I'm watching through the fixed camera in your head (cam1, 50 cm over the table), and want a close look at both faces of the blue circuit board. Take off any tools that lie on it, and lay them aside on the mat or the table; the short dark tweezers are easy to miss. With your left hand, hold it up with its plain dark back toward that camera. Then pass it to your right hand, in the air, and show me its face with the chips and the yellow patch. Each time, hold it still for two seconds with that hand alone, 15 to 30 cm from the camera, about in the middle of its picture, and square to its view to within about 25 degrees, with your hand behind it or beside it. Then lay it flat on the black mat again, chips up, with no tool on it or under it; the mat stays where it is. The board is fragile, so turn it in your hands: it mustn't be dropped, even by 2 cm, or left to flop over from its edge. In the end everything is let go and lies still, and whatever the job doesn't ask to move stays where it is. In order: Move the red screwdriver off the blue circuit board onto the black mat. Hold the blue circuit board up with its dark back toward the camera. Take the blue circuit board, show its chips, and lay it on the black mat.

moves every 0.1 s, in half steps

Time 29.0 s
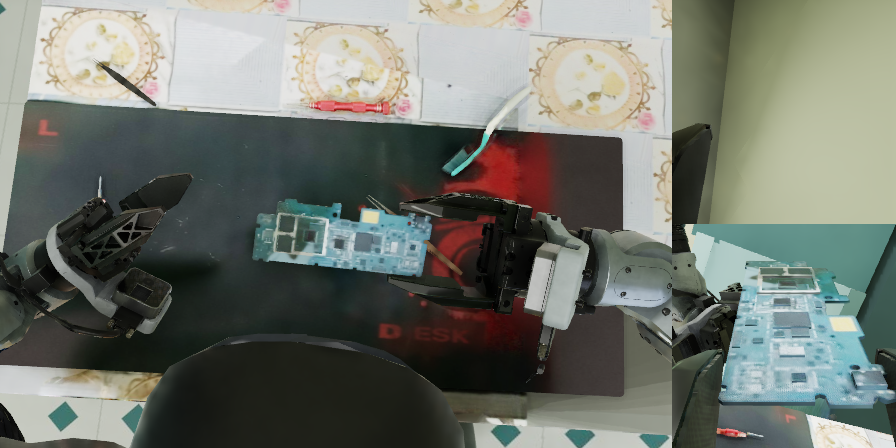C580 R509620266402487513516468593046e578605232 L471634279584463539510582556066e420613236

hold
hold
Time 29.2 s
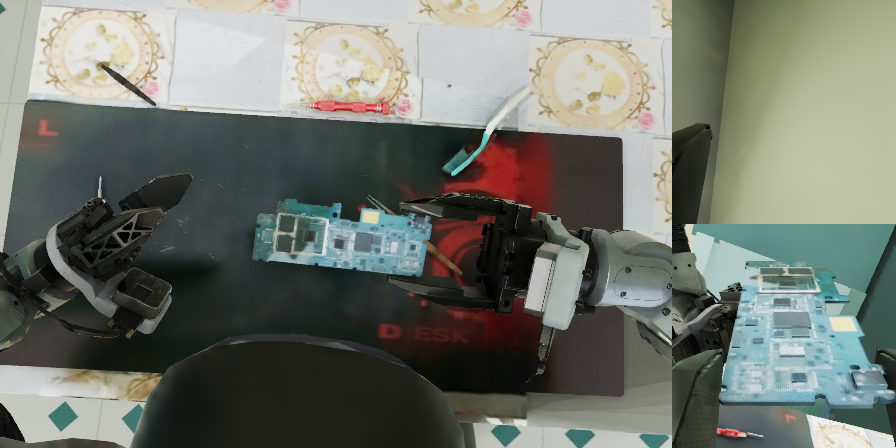C580 R509620266402487513516469593046e578605232 L471634279584463539510582556066e420613236

hold
hold
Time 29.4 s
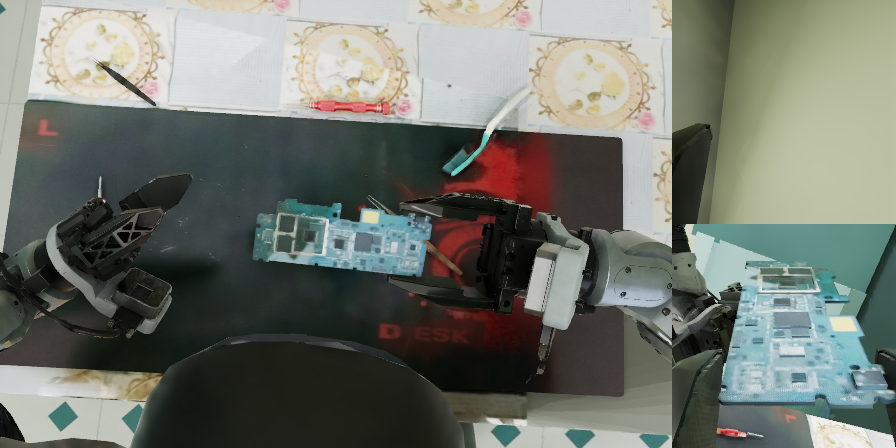C580 R509620266402487513516468593046e578605232 L471634279584463539510582556066e420613236

hold
hold
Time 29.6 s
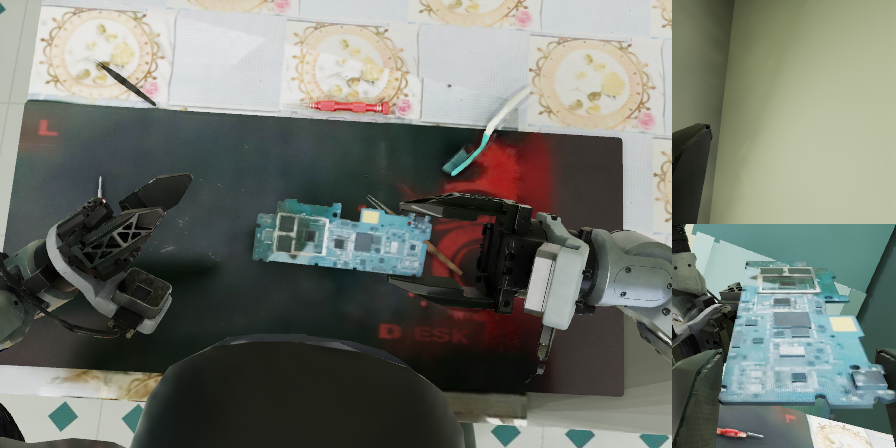C580 R509620266402487513516468593046e578605232 L471634279584463539510582556066e420613236

hold
hold
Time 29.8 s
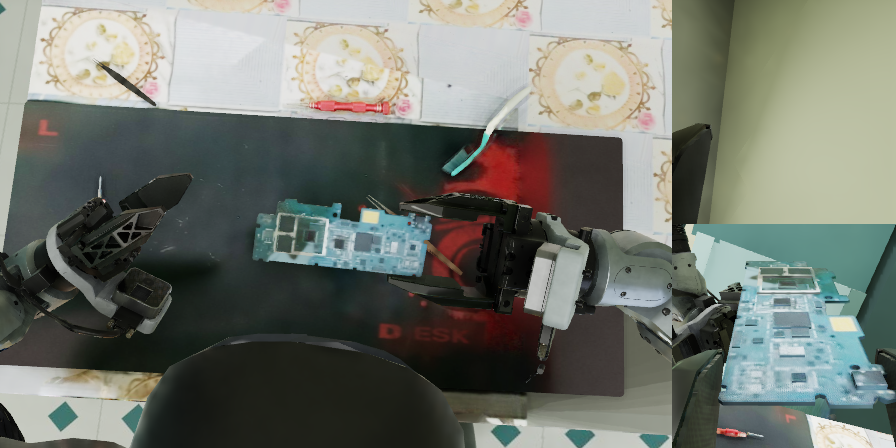C580 R509620266402487513516468593046e578605232 L471634279584463539510582556066e420613236

hold
hold
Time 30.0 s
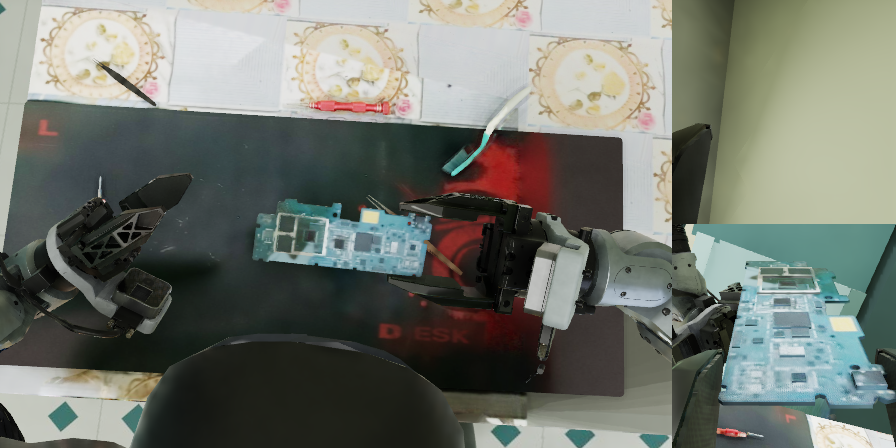C580 R509620266402487513516468593046e578605232 L471634279584463539510582556066e420613236

hold
hold
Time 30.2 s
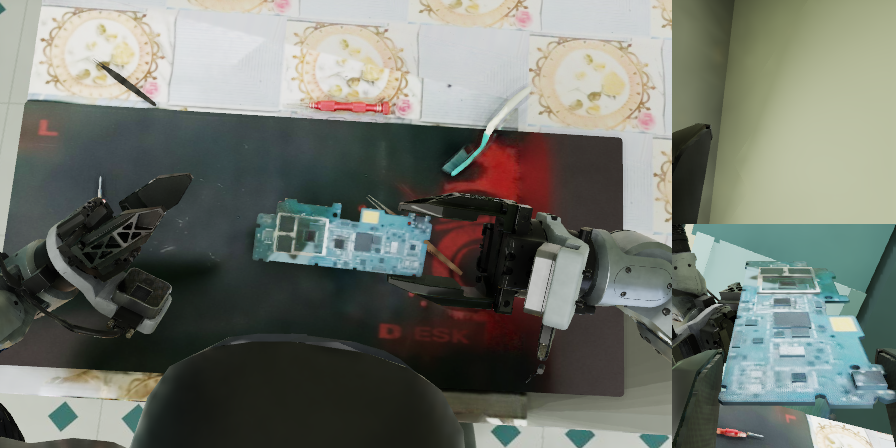C580 R509620266402487513516468593046e578605232 L471634279584463539510582556066e420613236

hold
hold
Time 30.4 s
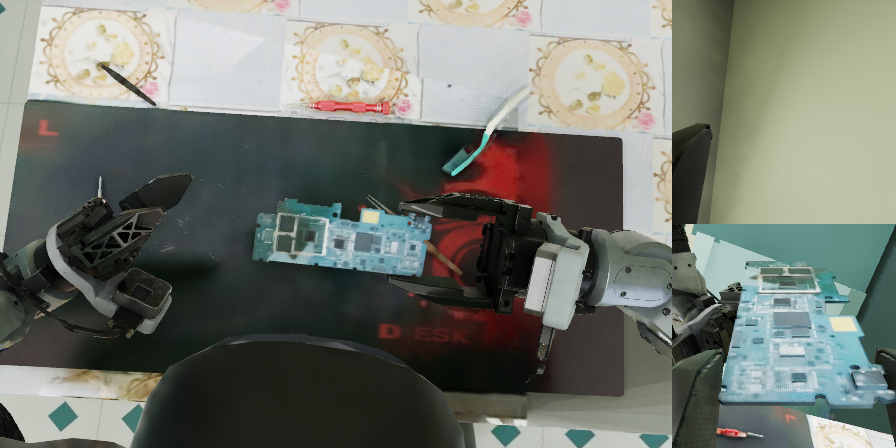C580 R509620266402487513516468593046e578605232 L471634279584463539510582556066e420613236

hold
hold
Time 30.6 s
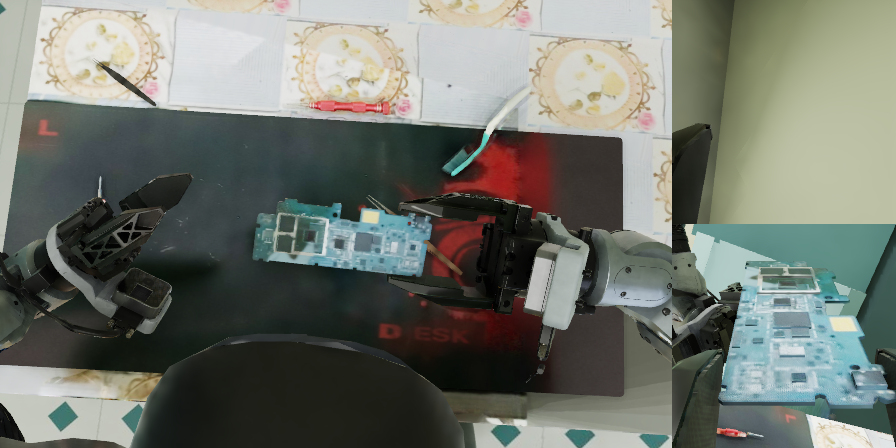C580 R509620266402487513516468593046e578605232 L471634279584463539510582556066e420613236

hold
R494520502494504494500
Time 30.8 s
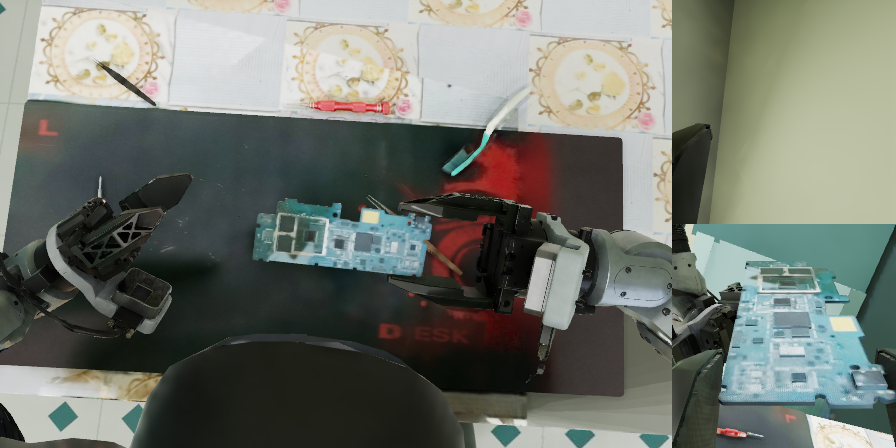C580 R509620266402487513516468593046e578605232 L471634279584463539510582556066e420613236

R488540503487508489500
R480572501479514481500
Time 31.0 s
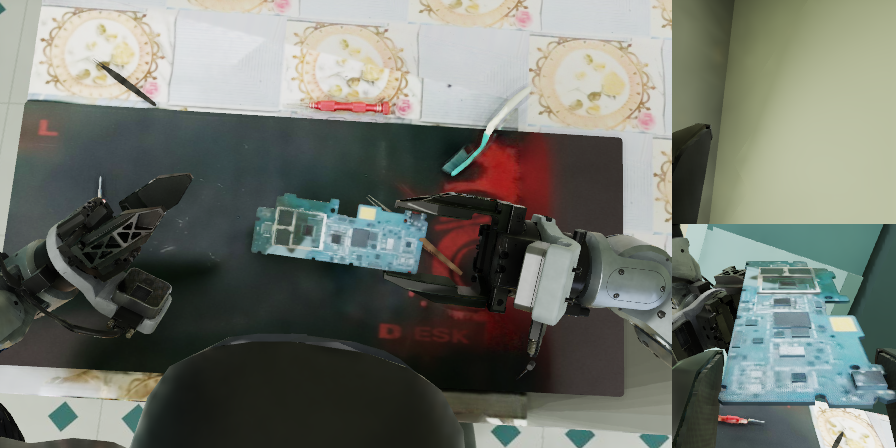C580 R508623267402491517519473594046e577606232 L471634279584463539510582556066e420613236

R476590501475516475500
R474606503472518471500
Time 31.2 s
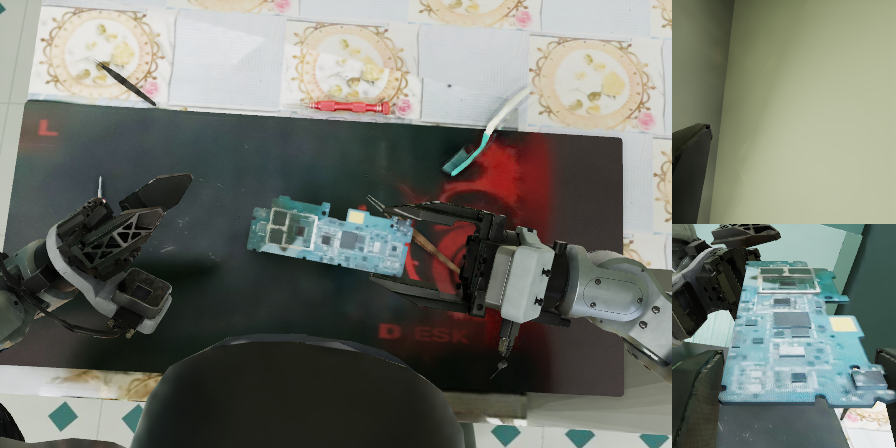C580 R506631267403500523523479595046e577608232 L471634279584463539510582556066e420613236

R474614503470520472500
R474618503470522472500
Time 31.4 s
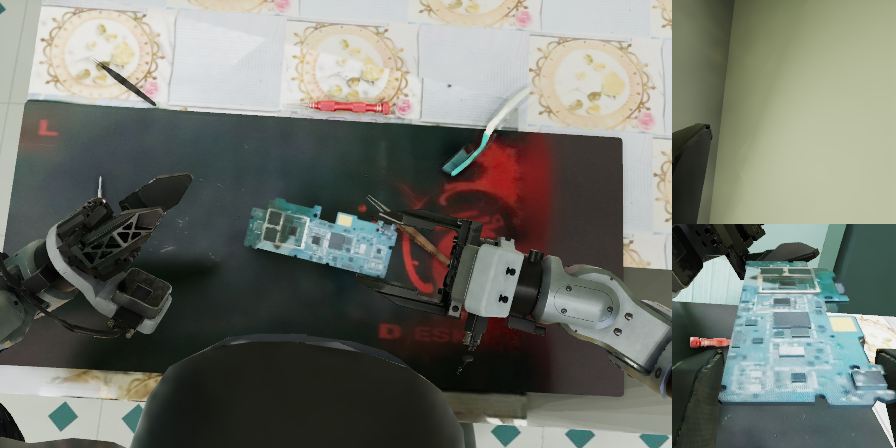C580 R504641268405509529528486595046e576611232 L471634279584463539510582556066e420613236

R476620503470524470500
R474616499470526468500
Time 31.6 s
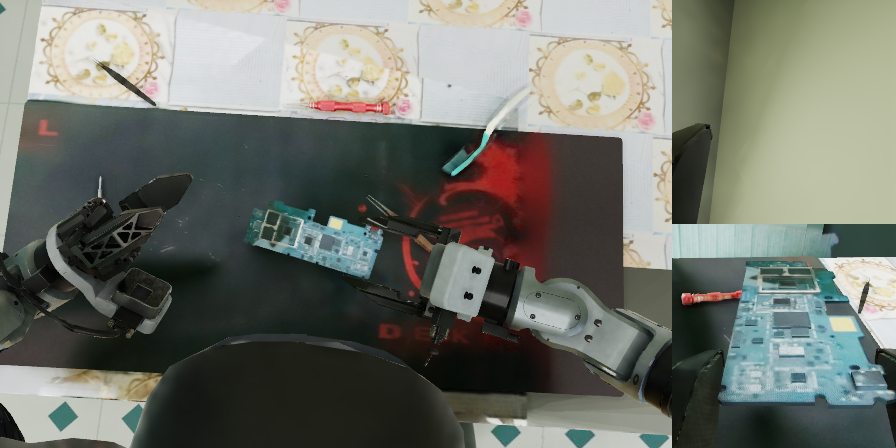C580 R502650269409520535534492594046e575615232 L471634279584463539510582556066e420613236

R474612497470526468500
R474604491474524467500
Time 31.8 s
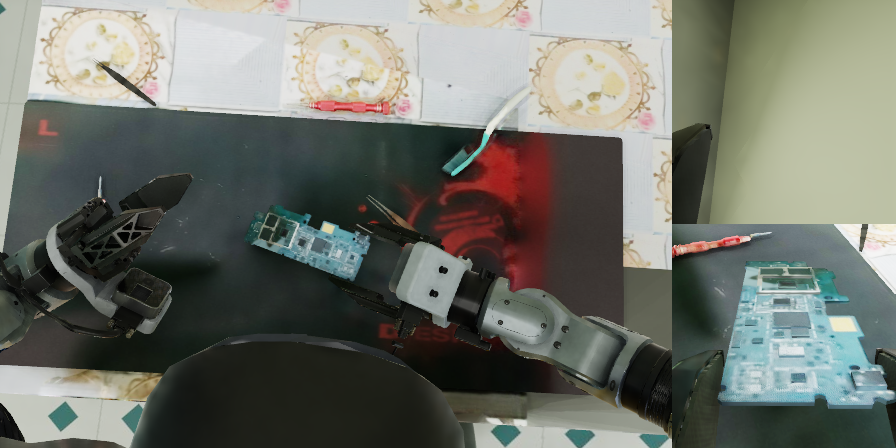C580 R499660269414532540541497591046e573618233 L471634279584463539510582556066e420613236

R477598491478522469500
R485584489485516477500
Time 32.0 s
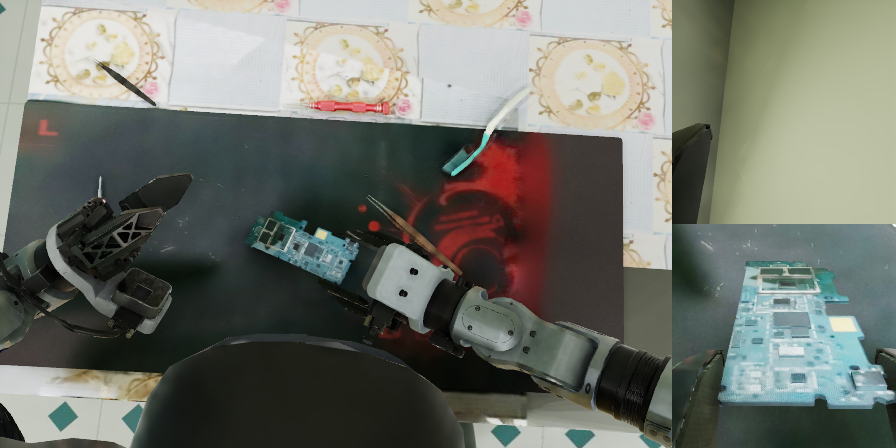C580 R497666268419540543546499589046e571621233 L471634279584463539510582556066e420613236

R491572490491510484500
R498558494495504490500
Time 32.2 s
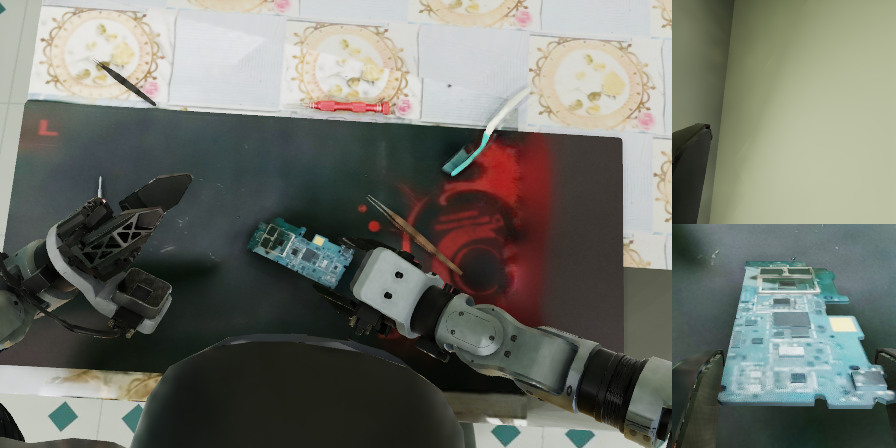C580 R496673268423546544550501587046e568625233 L471634279584463539510582556066e420613236

R500546496
R504538492
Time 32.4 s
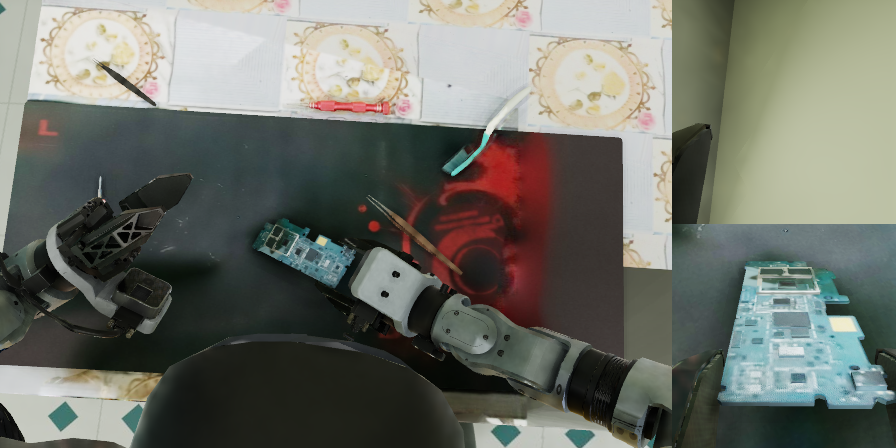C580 R497677268424547545551500586046e567627233 L471634279584463539510582556066e420613236

R505534490
R507534488
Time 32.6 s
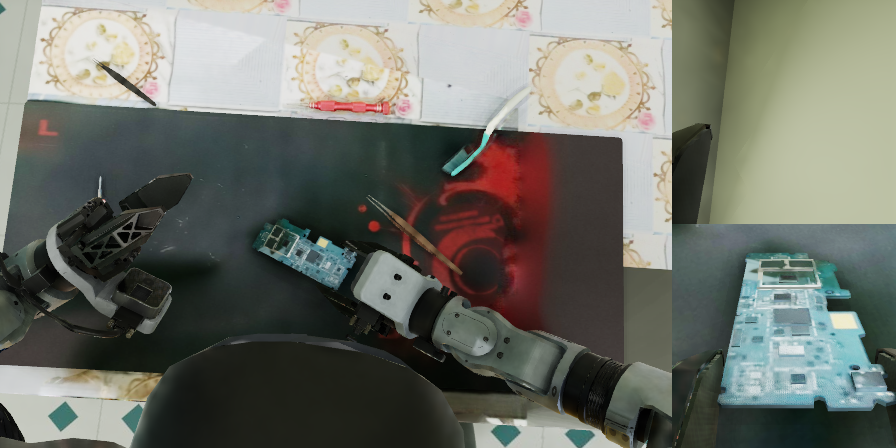C580 R497679268424546545551500586046e566628232 L471634279584463539510582556066e420613236

R507540488
R505538490
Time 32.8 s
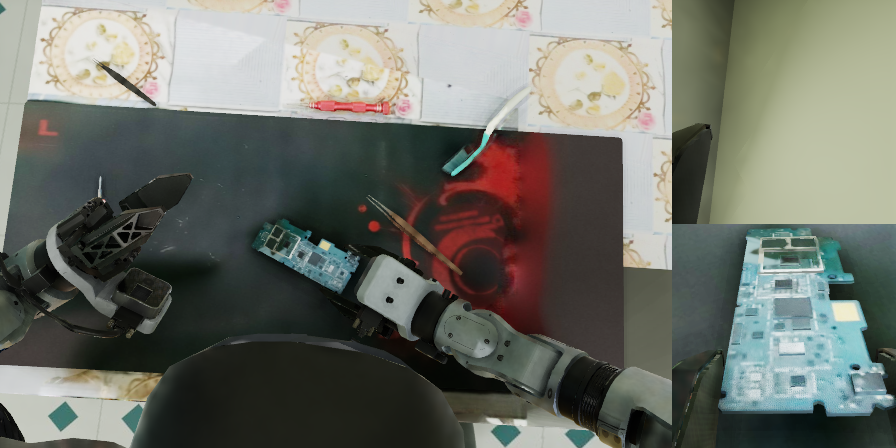C580 R498682267424546545551500586046e565630231 L471634279584463539510582556066e420613236

R503536490
R504532492
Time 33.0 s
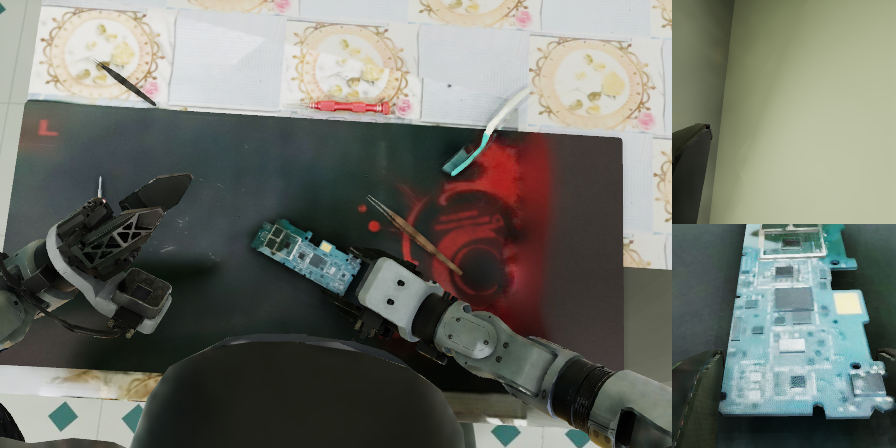C580 R498685267424547545551500586046e564631230 L471634279584463539510582556066e420613236

R504528492
R502518494
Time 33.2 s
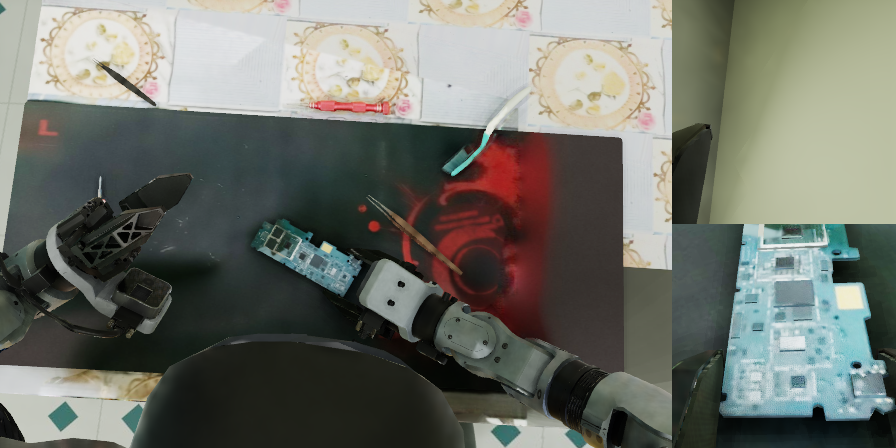C580 R499687267424546545551500586046e563632230 L471634279584463539510582556066e420613236

R500510492
R498506492
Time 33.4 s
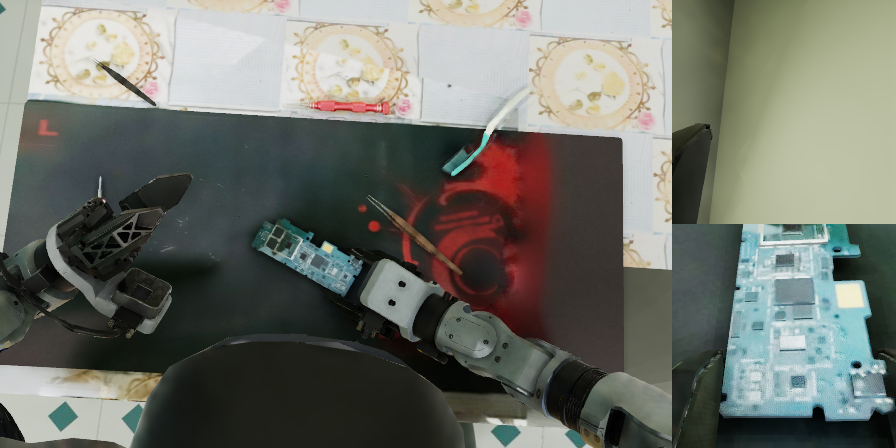C580 R499687267423546545550500586046e563632230 L471634279584463539510582556066e420613236

R497504490
R497506490
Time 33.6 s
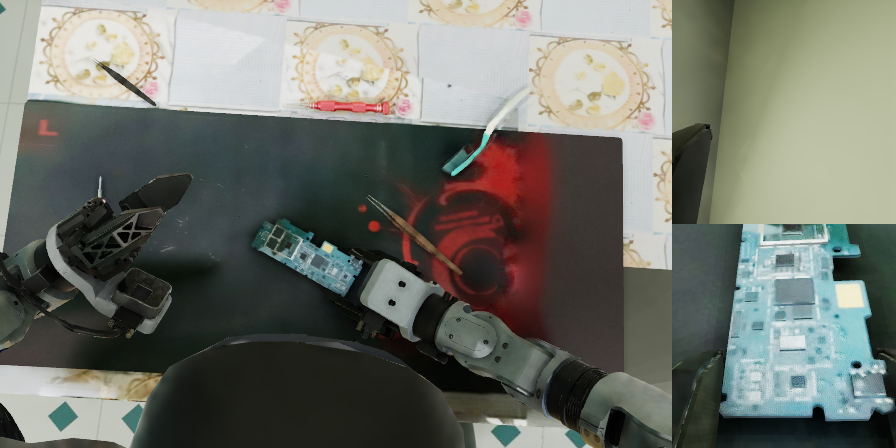C580 R499687267424546545550500586046e563632230 L471634279584463539510582556066e420613236

R498504492
R496504492
